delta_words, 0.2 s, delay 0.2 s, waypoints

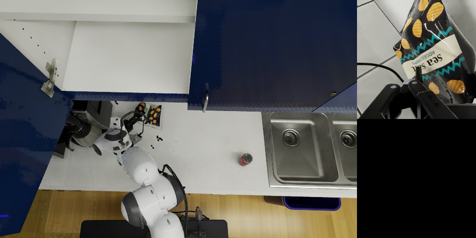R -217 1248 471, 49 51 71, -59 79 -16, 54. Camera 1327, 0 94 34, 100 0 0

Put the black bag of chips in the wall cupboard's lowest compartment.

R right 4 up 6 near 12 tipnear 1 close 12
